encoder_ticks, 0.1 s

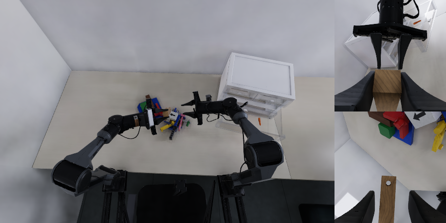R joints 4 92 -58 72 58 27, 317 -53 229, 19 84 -51, -76 -20 -61, 37. L joints -22 75 -38 80 -49 -22, 262 40 281, 37 -90 -24, -79 -17 -58, 26. Camera -93 13 992, 46 2 -89, 3 -100 -1
2093,3097,1386,2869,2705,2354,37,1803,2902,1618,2957,1489,1801,26

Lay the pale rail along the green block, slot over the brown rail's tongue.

2034,3064,1391,2794,2694,2267,37,1821,2882,1620,2891,1532,1773,14
